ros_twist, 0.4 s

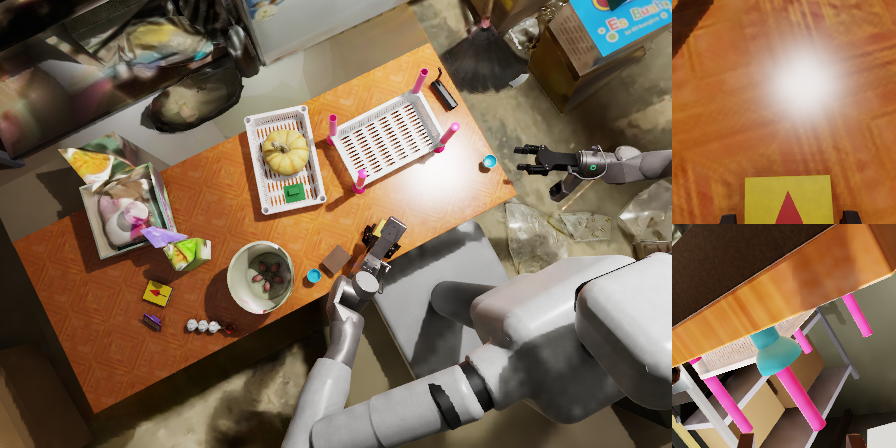R 309 -248 71, 54 84 -6, -69 49 53, 55. L 297 158 16, 32 -55 -77, -87 -50 0, 63. Camera 280 312 1258, 8 -4 -100, -46 -89 0

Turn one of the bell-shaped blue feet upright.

right_twist: {linear: {x: 0.011, y: 0.019, z: -0.059}, angular: {x: -0.55, y: -1.15, z: 0.08}}
right_gripper: {position: 0.056}
left_twist: {linear: {x: 0.001, y: 0.000, z: 0.001}, angular: {x: 0.00, y: 0.00, z: 0.00}}
left_gripper: {position: 0.064}
